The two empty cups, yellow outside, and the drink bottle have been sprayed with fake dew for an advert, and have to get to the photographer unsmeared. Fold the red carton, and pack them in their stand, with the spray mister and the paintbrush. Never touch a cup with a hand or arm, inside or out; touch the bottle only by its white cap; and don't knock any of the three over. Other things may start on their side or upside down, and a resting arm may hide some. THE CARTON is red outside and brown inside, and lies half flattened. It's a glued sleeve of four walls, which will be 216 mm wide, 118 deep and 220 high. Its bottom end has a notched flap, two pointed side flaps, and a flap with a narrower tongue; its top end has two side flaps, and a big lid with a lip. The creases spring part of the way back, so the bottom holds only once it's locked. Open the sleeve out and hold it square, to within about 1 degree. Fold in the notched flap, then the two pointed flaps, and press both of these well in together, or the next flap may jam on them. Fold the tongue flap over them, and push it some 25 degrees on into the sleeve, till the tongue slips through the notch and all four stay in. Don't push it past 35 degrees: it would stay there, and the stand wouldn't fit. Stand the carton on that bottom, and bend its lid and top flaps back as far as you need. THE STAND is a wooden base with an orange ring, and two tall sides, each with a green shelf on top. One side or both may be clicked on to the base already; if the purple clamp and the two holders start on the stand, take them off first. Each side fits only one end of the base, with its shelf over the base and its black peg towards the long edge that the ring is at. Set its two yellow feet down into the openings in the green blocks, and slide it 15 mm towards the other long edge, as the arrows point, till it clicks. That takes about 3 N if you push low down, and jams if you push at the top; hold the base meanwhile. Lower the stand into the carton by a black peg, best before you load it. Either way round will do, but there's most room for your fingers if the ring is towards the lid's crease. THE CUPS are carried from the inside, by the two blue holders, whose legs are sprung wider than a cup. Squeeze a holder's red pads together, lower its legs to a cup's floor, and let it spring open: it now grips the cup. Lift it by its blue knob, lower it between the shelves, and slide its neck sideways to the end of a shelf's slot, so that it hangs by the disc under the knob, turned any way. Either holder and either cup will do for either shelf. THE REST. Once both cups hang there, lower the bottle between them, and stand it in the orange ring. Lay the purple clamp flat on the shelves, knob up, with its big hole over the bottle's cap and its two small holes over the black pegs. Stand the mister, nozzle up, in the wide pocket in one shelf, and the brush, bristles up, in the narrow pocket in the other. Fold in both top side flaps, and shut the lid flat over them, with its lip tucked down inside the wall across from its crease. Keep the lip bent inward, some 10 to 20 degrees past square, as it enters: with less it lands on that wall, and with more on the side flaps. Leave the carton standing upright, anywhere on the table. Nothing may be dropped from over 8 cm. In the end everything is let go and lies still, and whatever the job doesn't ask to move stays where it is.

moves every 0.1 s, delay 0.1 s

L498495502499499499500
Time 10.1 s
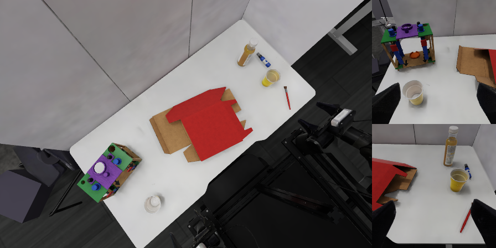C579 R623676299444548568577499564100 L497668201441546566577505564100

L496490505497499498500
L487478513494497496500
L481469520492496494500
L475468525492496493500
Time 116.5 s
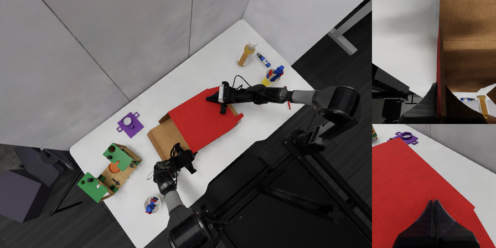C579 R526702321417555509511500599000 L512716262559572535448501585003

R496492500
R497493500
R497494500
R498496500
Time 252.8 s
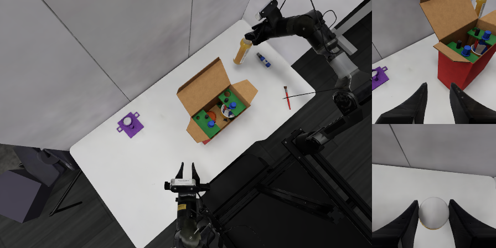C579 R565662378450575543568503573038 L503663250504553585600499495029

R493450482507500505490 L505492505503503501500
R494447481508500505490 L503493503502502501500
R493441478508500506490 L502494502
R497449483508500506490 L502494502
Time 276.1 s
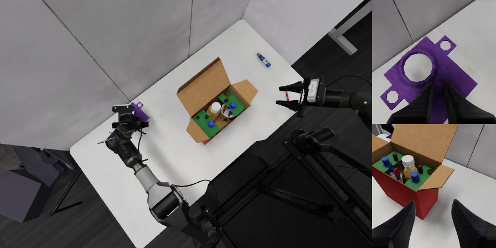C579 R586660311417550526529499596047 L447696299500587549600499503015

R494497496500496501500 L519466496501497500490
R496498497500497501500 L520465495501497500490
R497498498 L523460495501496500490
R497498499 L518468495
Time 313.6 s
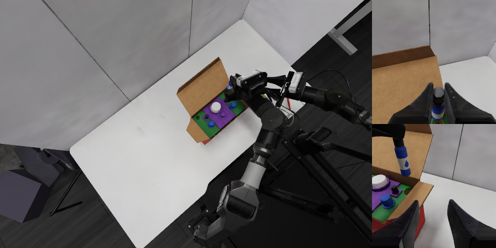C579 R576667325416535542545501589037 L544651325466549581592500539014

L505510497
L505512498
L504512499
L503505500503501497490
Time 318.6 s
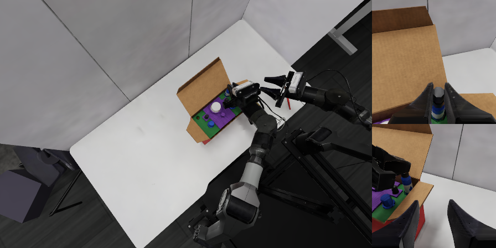C579 R576667325416535542545501589037 L545668324467549581592499539014

L500516501
L500519501
L500519501
L500517501
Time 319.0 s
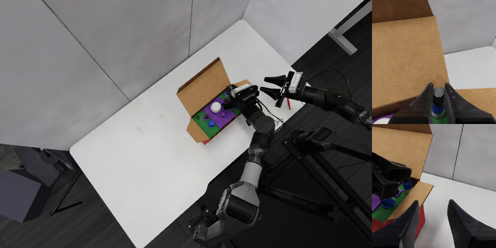C579 R576667325416535542545501589037 L545672324467549581592498538014

L500515501
L500513501
L500513501
L500512501
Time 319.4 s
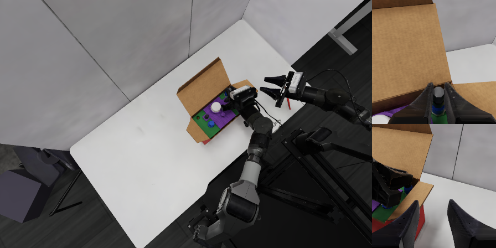C579 R576667325416535542545501589037 L545676324467548581592498538014

L499511501499500501490
L500511501
L499508501
L499506501
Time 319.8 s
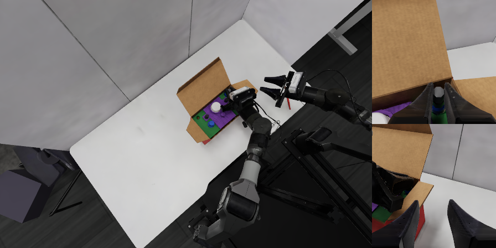C579 R576667325416535542545501589037 L545678324467549581592499538014

L499504500
L499503500
L499503500
L499503500
L500503500499500500514
L500502500499500500508
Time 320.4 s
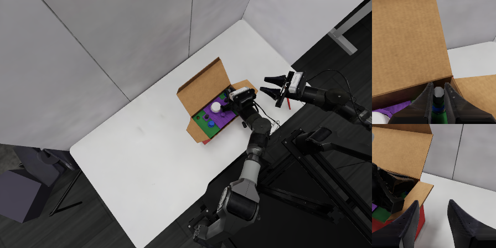C579 R576667325416535542545501589037 L545679324467549581592499538015

hold
hold
hold
hold
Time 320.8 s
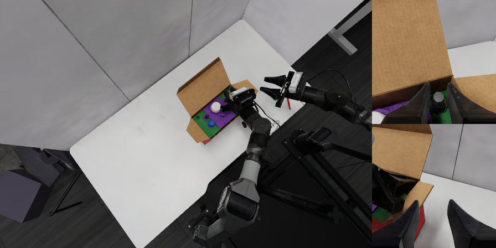C579 R576667325416535542545501589037 L545680324467549581592499538022

hold
hold
hold
hold
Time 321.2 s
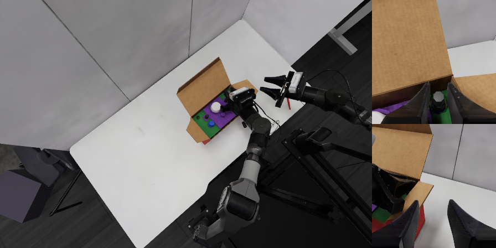C579 R576667325416535542545501589037 L545680324467549581592500538022

R504503502499501500500 L500496499
R508506503498502499500 L501491498501500499500
R518514505494506496500 L502481494
R526521506490509494500 L504470490
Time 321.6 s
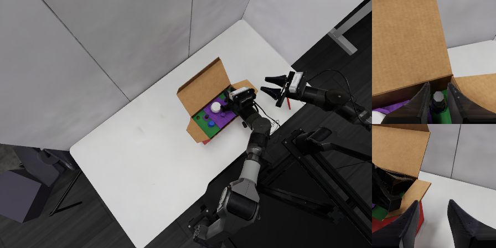C579 R578668326418536543547502588037 L546680324467550580592499538022

R532528506487511492500 L505464486
R533532505486511492500 L505464484
R525525503489508494500 L504472486
R525526502488509493500 L495478482499500499500
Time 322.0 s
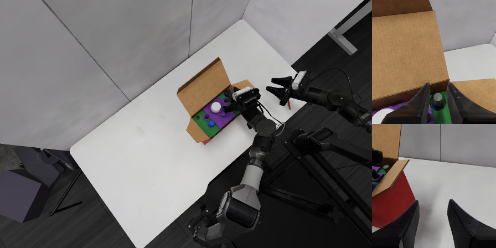C579 R587675328426547548557508582037 L547672321468550581593498538022

R527528502487510492500 L487481478497501498500
R522523502489509493500 L487486480497501499500
R521521501490508493500 L481490477496502498500
R522521501490508493500 L473493473495503498500
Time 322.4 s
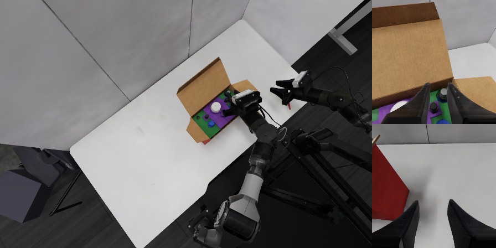C579 R595683329436559549567513573037 L544666315470552580593498537022

R524524501489509493500 L470494471495504497500
R524525501488509493500 L470492470496504497500
R524525500488510492500 L472493469496504497500
R525524500488510492500 L472494468496505497500
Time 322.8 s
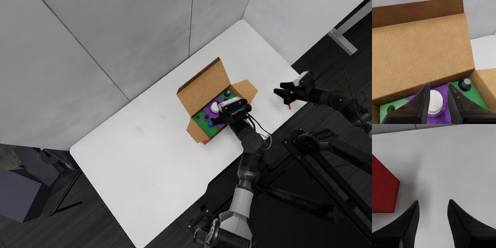C579 R603689330444567548575516564037 L533664305473559576594497535022

R518519500491507494500 L482495478498504498500
R518519499491507494500 L483496478499504498500
R520520499490508493500 L480496474499504498500
R524523499488510492500 L477496469498504498500
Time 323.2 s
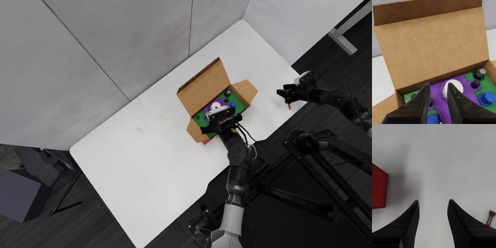C579 R608694330453575547581516556037 L525664297477563574595496532022

R518518499491507494500 L483496478499503499500
R518517499491507494500 L484497477500503499500
R521518499491507494500 L481498473500503498500
R524521498489509492500 L477498468500503498500
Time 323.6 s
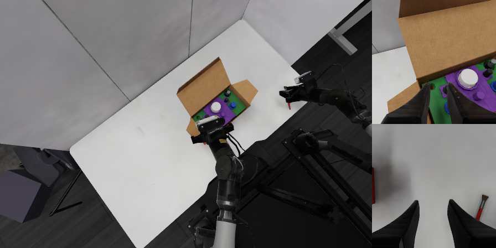C579 R614698330461581544586516548037 L519663289479565573595495531022

R518516499492507494500 L484497477
R518516498491508494500 L485498476
R521517498490508493500 L483499472501502500500
R524519498489509492500 L478500467
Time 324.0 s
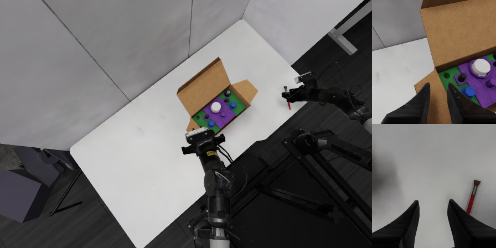C579 R619704329469587539591515538037 L511663280482566573595494530022

R518514499492507494500 L485499477500502500500
R519513500493508494500 L486499476
R521514500492509493500 L484501472501501500500
R524516500490510492500 L481503466
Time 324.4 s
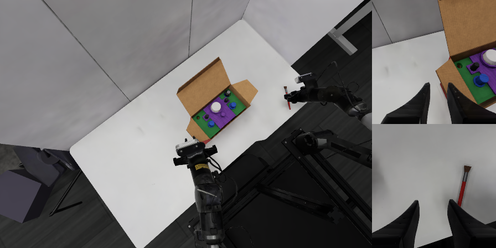C579 R626709328480593532595512528037 L504664270483567572596494529022

R525517499490510491500 L481504465501499500500
R526517499490510491500 L482504464
R524515499491509492500 L484504468501499501500
R519512499492508494500 L485506466501499502500
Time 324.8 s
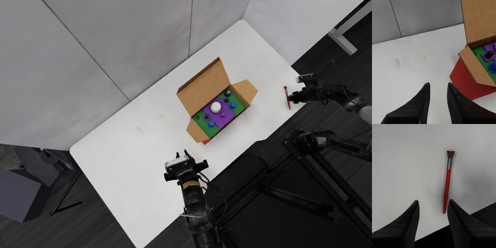C579 R633715327491597523599505516037 L496665258481567572595494531022

R515509499494506495500 L485508464500498502500
R512506500495504496500 L489507470
R508504501497503497500 L491508471500499502500
R505502501498501498500 L492508471500498502500
